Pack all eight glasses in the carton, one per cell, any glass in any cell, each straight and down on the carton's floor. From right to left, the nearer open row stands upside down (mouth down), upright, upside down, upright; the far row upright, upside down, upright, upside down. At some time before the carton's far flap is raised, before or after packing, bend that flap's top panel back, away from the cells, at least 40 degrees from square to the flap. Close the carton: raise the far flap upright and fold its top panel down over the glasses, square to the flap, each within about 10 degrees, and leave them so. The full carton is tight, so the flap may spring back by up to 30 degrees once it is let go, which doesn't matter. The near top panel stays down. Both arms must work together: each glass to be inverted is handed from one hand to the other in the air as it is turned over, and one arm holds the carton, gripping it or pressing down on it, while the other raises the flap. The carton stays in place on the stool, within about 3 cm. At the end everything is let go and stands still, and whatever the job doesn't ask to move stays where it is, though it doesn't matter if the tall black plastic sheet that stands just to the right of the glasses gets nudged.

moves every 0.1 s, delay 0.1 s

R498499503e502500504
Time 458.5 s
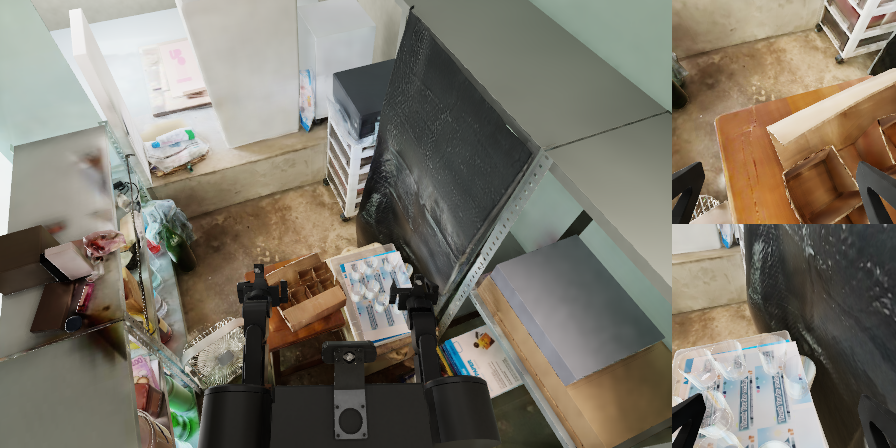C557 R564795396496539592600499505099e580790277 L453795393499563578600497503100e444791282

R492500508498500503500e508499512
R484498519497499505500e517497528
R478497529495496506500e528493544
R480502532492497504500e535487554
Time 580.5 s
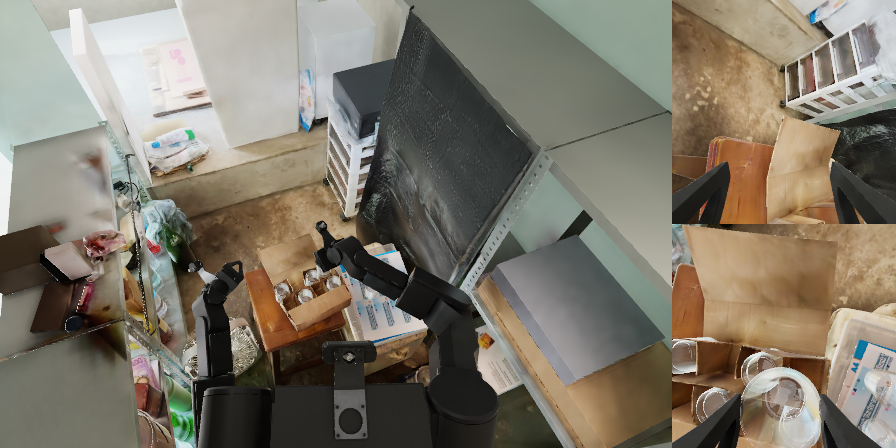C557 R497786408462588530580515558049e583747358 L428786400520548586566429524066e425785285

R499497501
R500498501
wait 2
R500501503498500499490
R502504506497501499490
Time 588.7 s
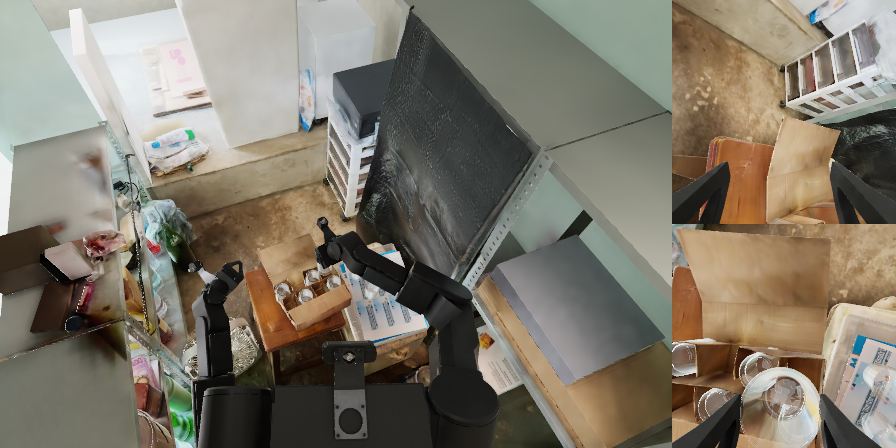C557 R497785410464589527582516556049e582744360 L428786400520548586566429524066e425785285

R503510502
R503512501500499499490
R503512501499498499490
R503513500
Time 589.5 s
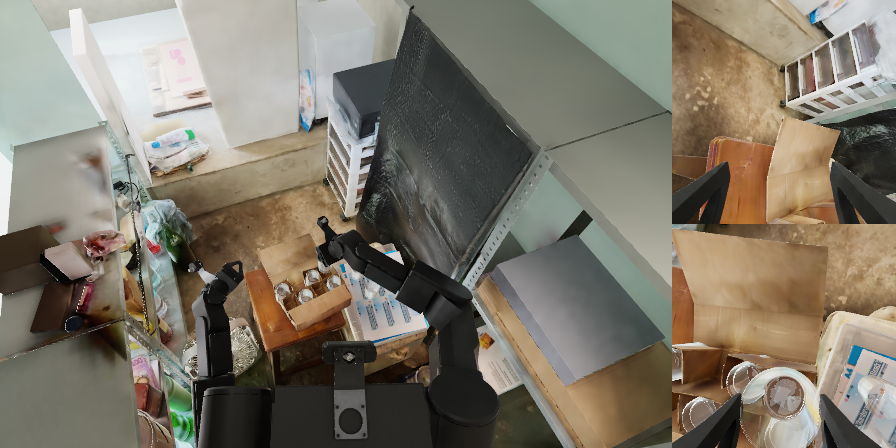C557 R498788413462589527580516559049e582744360 L428786400520548586566429524066e425785285

R499513498500498498490
R499514497500495499490
R500513496500497499490
R502511496
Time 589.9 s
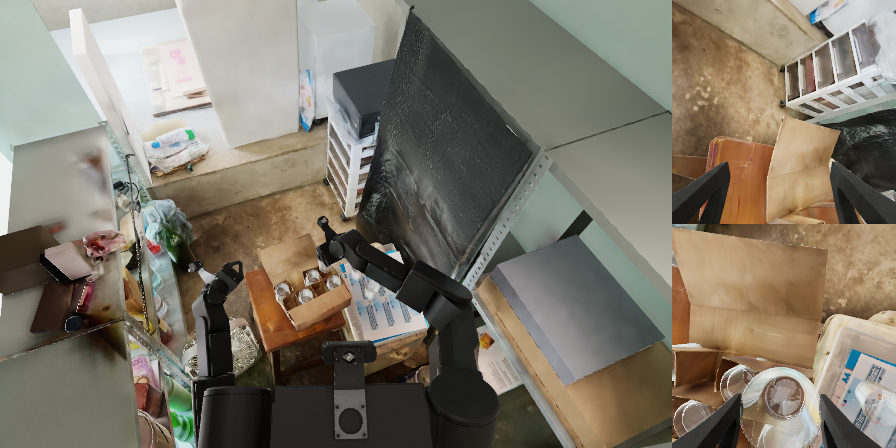C557 R498789414462588527578515560049e582744360 L428786400520548586566429524066e425785285

R501510494
R500509494
R500509494
R500506496
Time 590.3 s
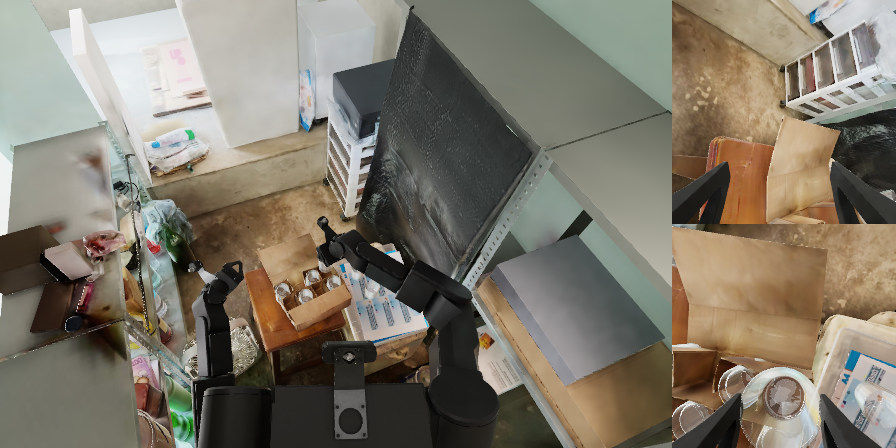C557 R498790414462588527578515561049e582744360 L428786400520548586566429524066e425785285

R500505497
R500504497
R500504497
R500502498
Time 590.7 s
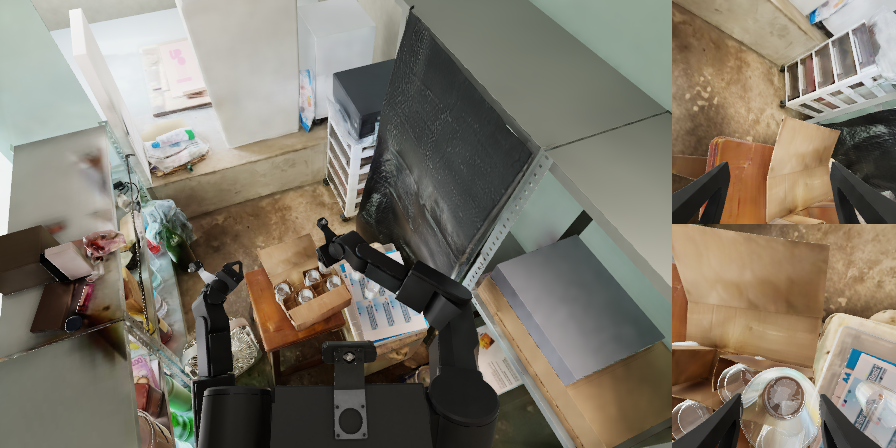C557 R498791413462589527578515561049e582744360 L428786400520548586566429524066e425785285

hold
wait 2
R500502501500499499490
R501504501500498499490
R502503502
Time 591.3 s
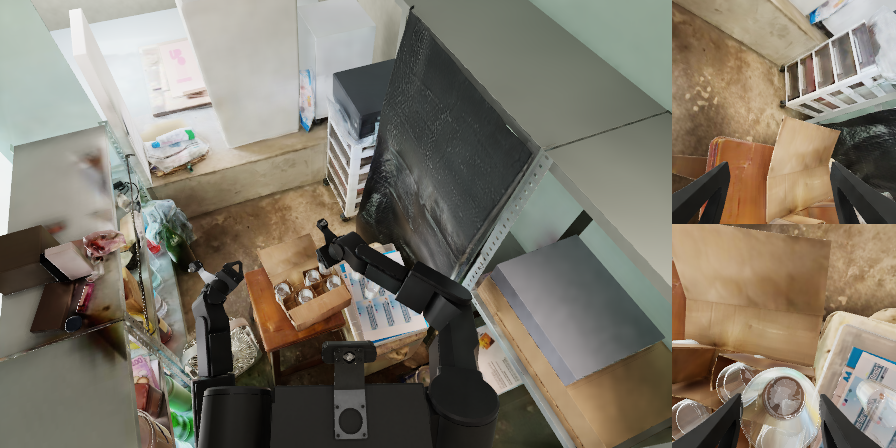C557 R498792413462589526577515562049e582744360 L428786400520548586566429524066e425785285

R502501504
R501500504
R501500504
R501500504501500501490
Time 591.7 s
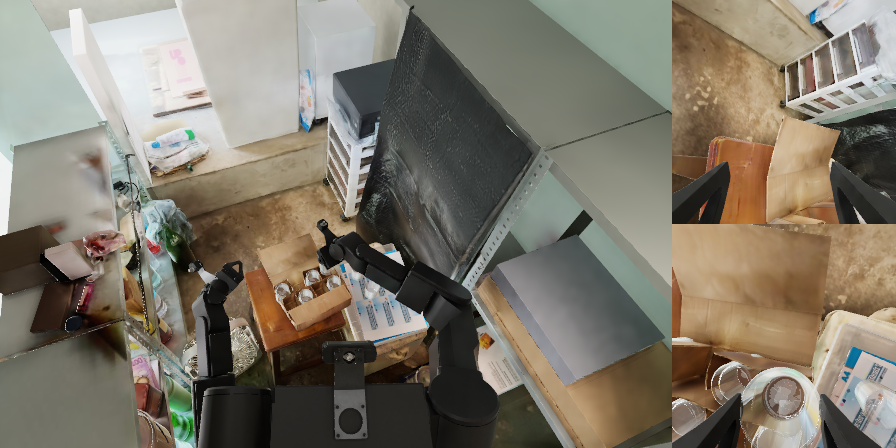C557 R499793413463589526577514562049e582744360 L428786400520548586566429524066e425785285

R500500505
R501502503
R501504503
R500505501
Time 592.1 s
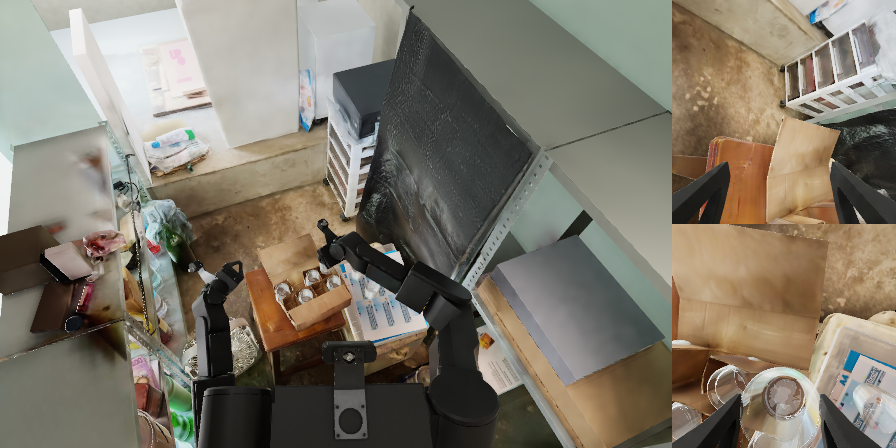C557 R499793414462589527577514562049e582744360 L428786400520548586566429524066e425785285

R500506500
R500507500501499500490
R500507500
R501505500
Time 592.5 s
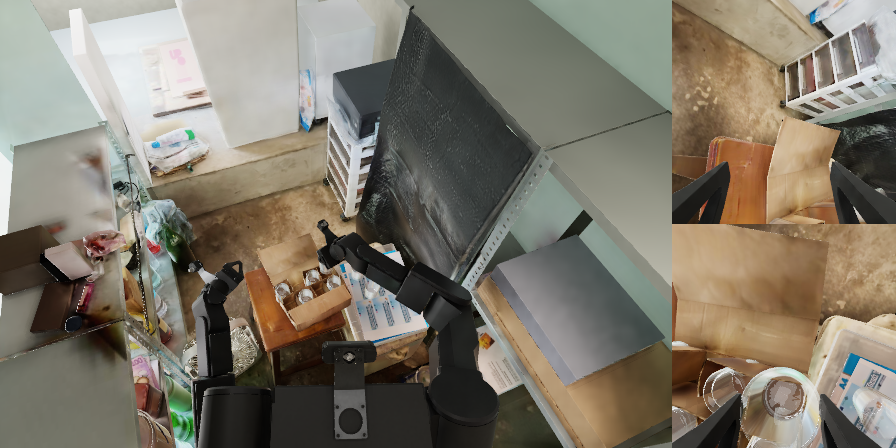C557 R498794415461588528576514563049e582745359 L428786400520548586566429524066e425785285

R501503501
R501502501
R501502501
hold
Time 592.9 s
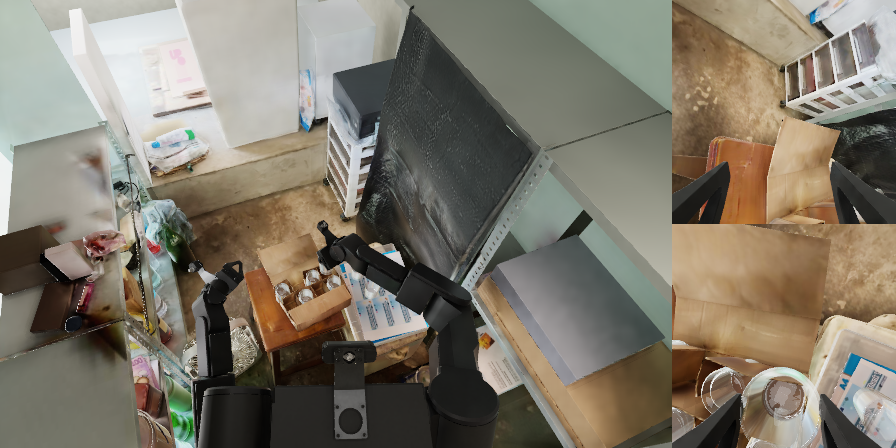C557 R498795414461588527576513564049e582745359 L428786400520548586566429524066e425785285

R502502500501497500490
R502503498502495501490
R504503497502498501490
R505503496502501500490
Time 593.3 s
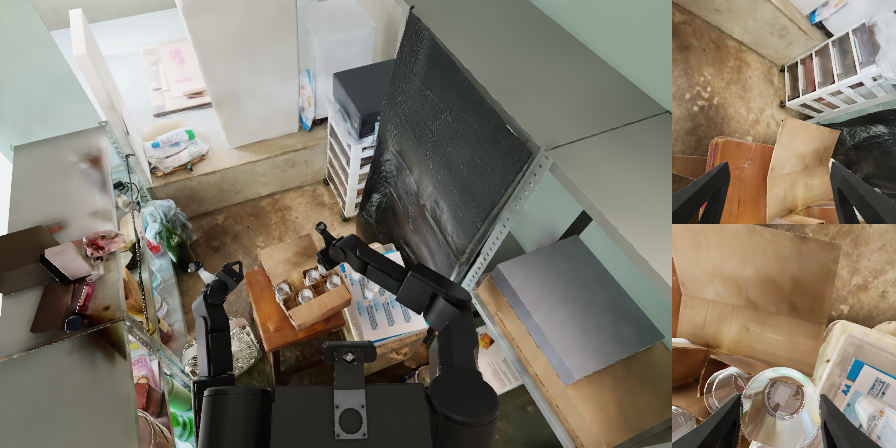C557 R497796414459587527573513567049e582745359 L428786400520548586566429524066e425785285

R506504495503500500490
R503501494503497501490
R502501494503497501490
R503501496504497501490
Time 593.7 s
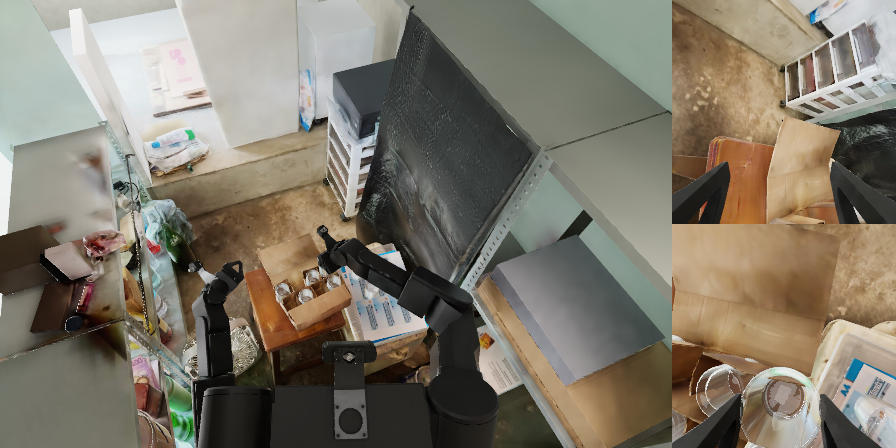C557 R498798413459586530573511567049e583747358 L428786400520548586566429524066e425785285

R502503495504497501490
R503504495503497500490
R502503496503498500490
R501502497504498501490
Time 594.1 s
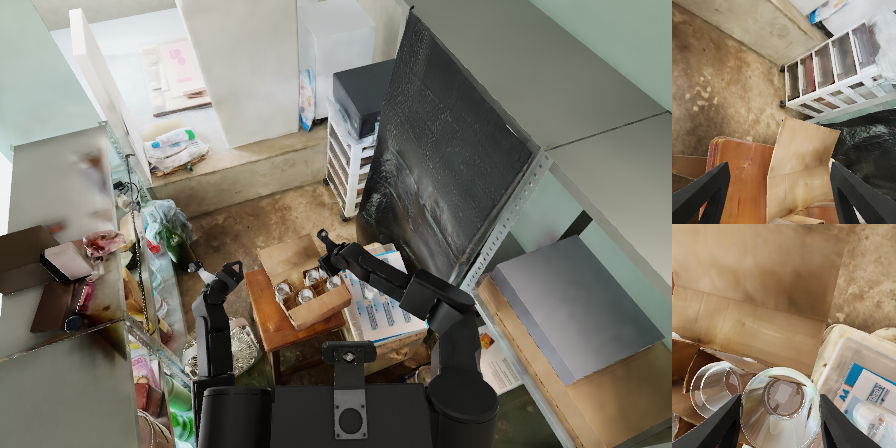C557 R498800412457584533571508570049e585748357 L428786400520548586566429524066e425785285

R501502496503498501490
R502504496503498500490
R502503497503498500490
R502502497502499501490
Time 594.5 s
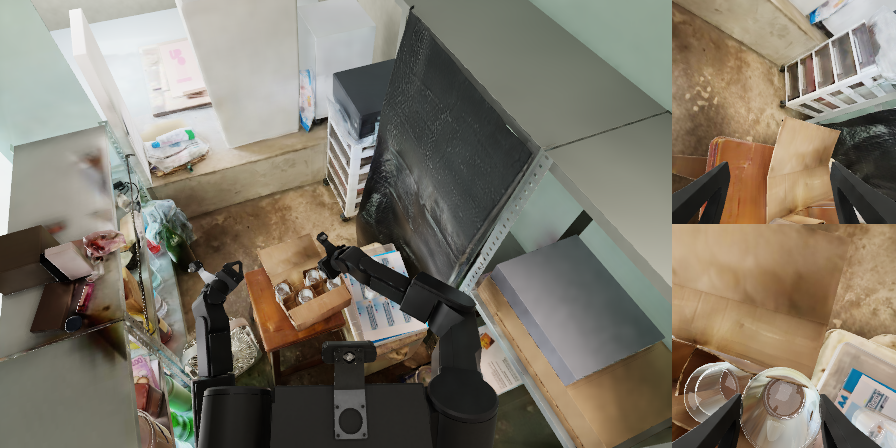C557 R498801412456582536569506572049e585749356 L428786400520548586566429524066e425785285

R502502498503499501490
R503502498503499500490
R503500497
R503499498
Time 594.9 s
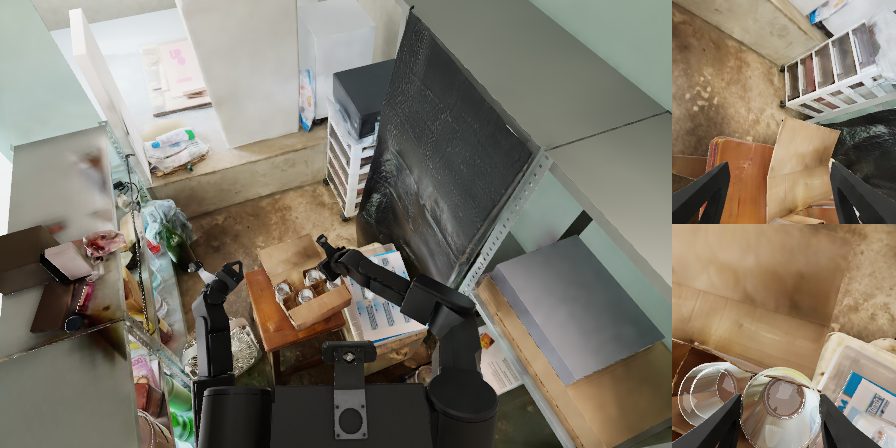C557 R498803412456581538569504572049e585750355 L428786400520548586566429524066e425785285

R502497498501499501514
R502497499501500501514
R503498498500500500512
R503498498
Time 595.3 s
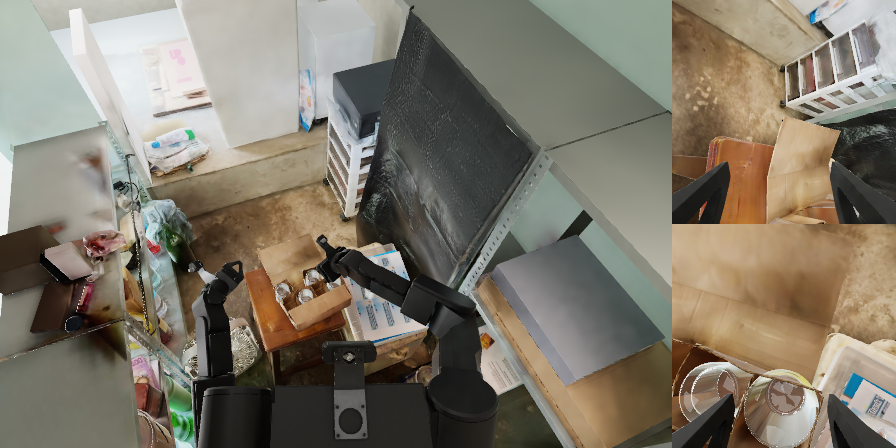C557 R497802412455581538569504573060e585750355 L428786400520548586566429524066e425785285

R502499499
hold
hold
hold
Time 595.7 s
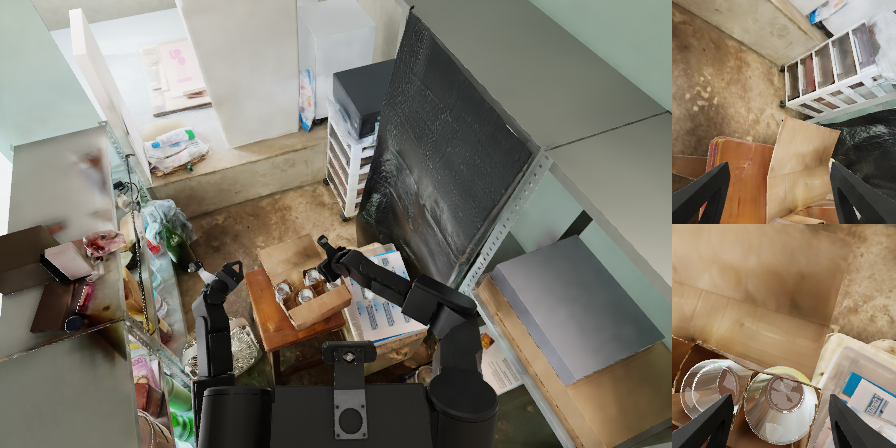C557 R498802411455581538568504573061e587750355 L428786400520548586566429524066e425785285

hold
R505484502501499500505
R510468504501498500505
R514468508502498501500
R512473514503498502500
R510481513502498502500
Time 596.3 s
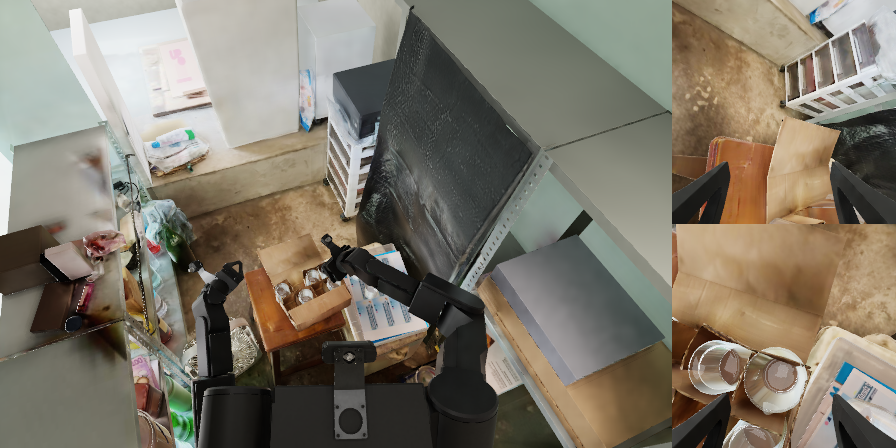C557 R502798410455581537566503575065e591748355 L428786400520548586566429524066e425785285

R509487510
R509487511
R509486512502500501500
R507486512
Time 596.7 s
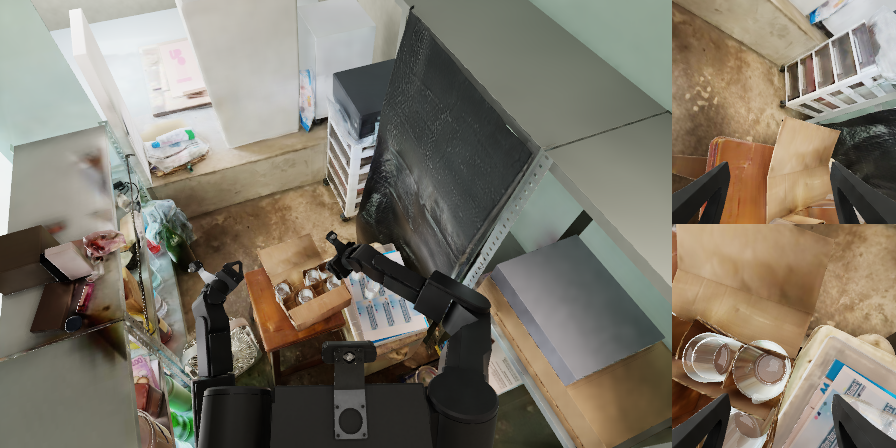C557 R505796411454581535564504576065e594746355 L428786400520548586566429524066e425785285

R508487512
R507487511502500501500
R504488510
R503489510
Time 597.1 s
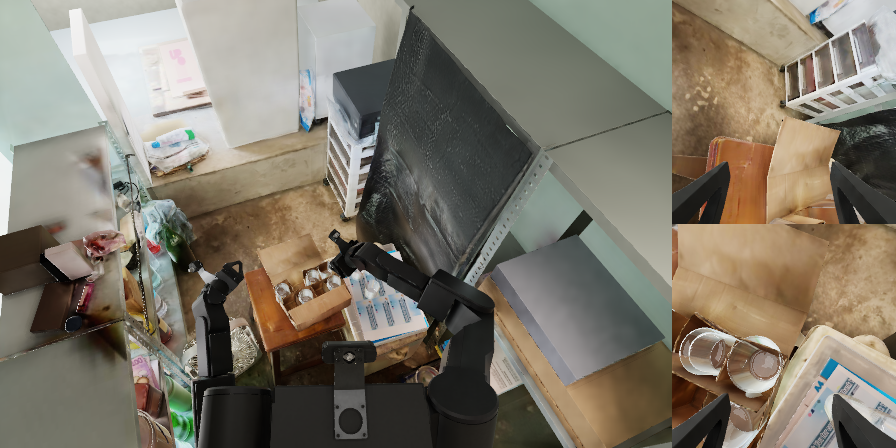C557 R508795412453581535563503578065e596745354 L428786400520548586566429524066e425785285

R500489509
R500489509
R500489509
R500491507
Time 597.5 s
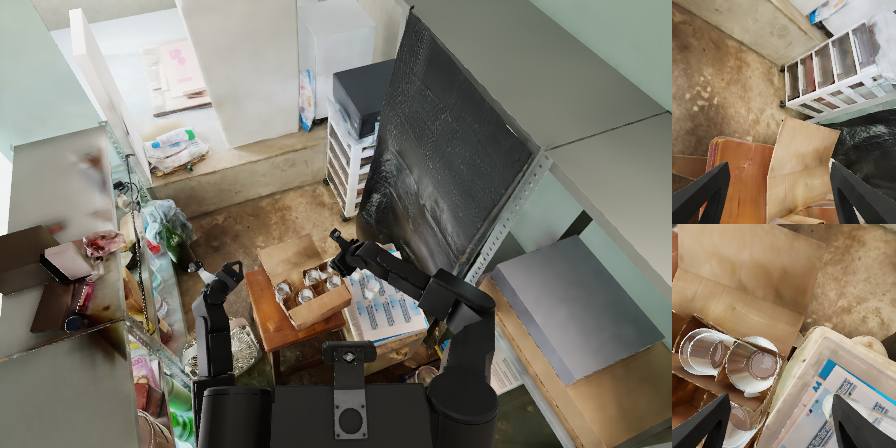C557 R508794413452580536563503578065e596744355 L428786400520548586566429524066e425785285

R500497503
hold
hold
R502501503e500501500
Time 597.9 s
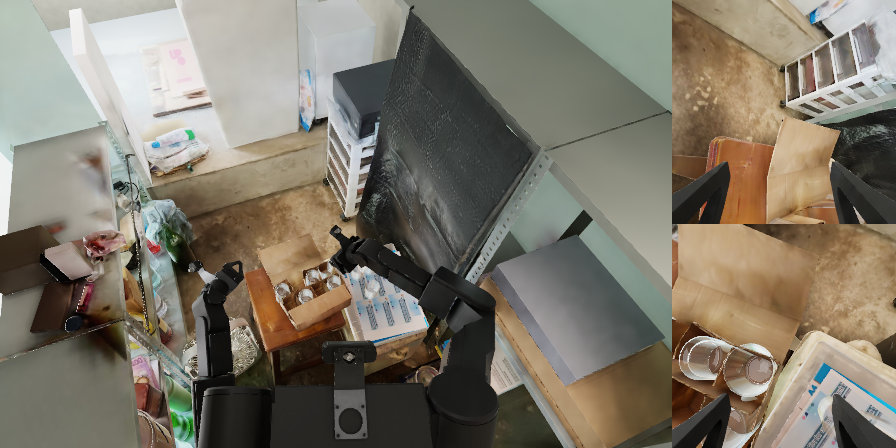C557 R508792414452580537563502577065e596743355 L428786400520548586566429524066e425785285

R506502511503499501500e501504497
R515505520506498501500e502507495
R526513526507499500500e504512491
R536524525505499499500e505515488
